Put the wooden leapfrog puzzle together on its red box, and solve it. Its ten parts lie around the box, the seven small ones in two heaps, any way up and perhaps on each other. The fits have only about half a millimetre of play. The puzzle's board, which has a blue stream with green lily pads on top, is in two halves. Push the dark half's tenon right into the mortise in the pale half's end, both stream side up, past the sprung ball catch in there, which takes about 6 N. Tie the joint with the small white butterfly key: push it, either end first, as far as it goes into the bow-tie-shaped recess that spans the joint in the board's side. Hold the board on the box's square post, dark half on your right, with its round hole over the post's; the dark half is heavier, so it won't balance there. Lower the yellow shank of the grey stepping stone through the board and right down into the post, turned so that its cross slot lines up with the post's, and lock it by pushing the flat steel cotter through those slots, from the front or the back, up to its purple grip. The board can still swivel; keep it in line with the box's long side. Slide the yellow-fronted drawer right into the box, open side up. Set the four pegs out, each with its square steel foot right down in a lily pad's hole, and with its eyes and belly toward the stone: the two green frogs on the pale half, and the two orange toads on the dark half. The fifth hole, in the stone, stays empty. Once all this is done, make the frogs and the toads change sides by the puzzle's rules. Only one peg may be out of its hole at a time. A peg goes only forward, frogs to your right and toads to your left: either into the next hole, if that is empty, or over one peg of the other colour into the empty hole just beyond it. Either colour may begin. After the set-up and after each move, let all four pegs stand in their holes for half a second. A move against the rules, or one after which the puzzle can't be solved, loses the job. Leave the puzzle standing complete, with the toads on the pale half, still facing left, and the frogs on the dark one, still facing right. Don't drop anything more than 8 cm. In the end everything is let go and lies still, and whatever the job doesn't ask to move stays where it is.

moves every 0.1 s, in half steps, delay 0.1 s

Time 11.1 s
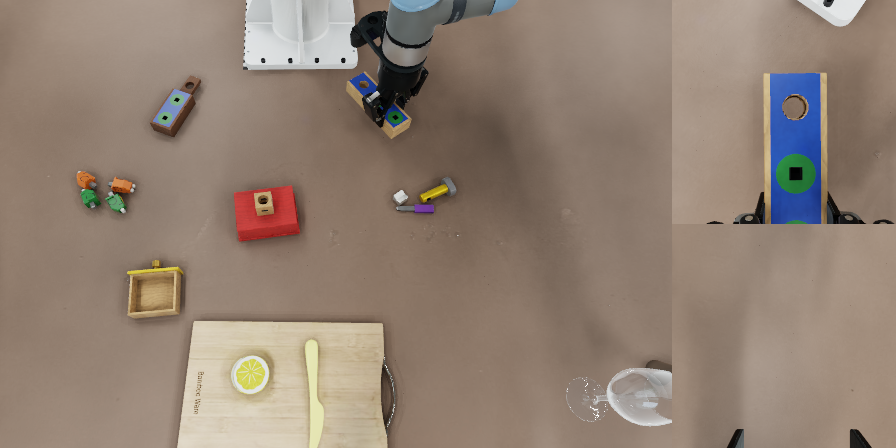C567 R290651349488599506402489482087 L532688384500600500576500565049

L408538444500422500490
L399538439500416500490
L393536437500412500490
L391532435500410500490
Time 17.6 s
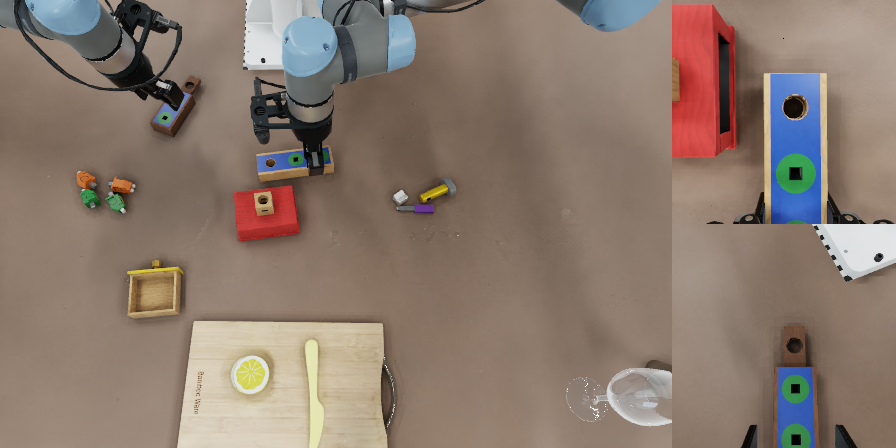C567 R421688392509597524593500464068 L496696364501600500484500599049

R502532500
R502530500
R502528500
R500524500
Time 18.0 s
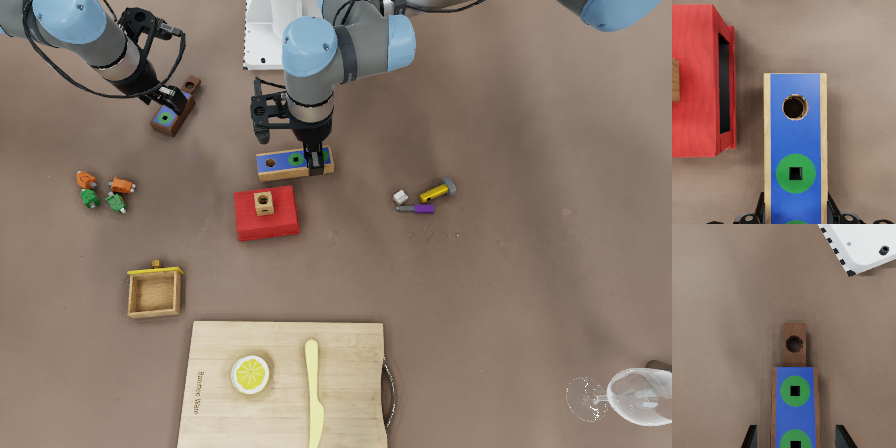C567 R421692392509597524594500465068 L496696364501600500484500599049

R500522502
R500520502
R500520502
R500516500
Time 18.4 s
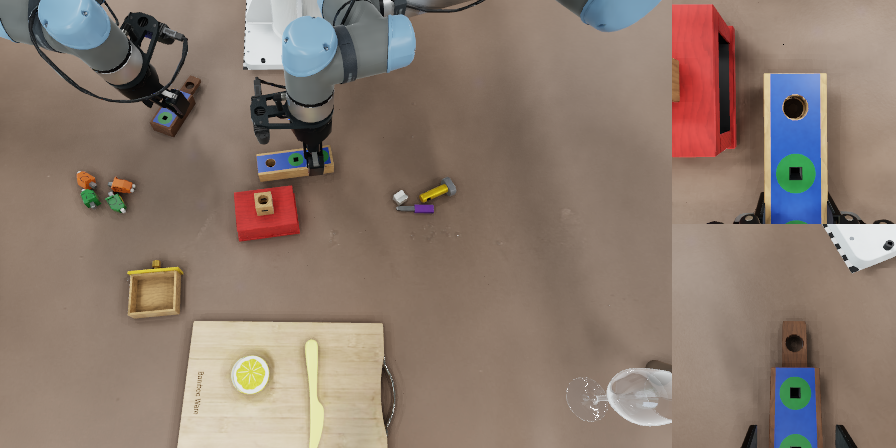C567 R421694392509597524594500465068 L496696364501600500484500599049

R500516500
R500514500
R500514502
R500512502
